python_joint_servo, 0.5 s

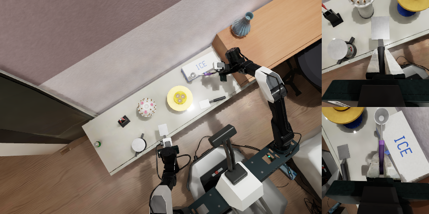R joints -4 105 -89 15 39 -51, 492 -262 99, 37 60 -71, 84 -54 -1, 12. L joints -37 74 -34 -23 20 6, 332 180 145, 60 -25 -76, -40 -92 -1, 16. Camera 350 197 1418, 12 -8 -99, -59 -81 0
right.servo_j([-0.075, 1.834, -1.560, 0.267, 0.689, -0.889])
right.gripper.move(0.012)
left.servo_j([-0.653, 1.296, -0.587, -0.396, 0.357, 0.113])
left.gripper.move(0.016)

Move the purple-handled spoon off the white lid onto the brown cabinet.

right.servo_j([-0.037, 1.788, -1.156, -0.129, 0.649, -0.855])
right.gripper.move(0.000)
left.gripper.move(0.000)
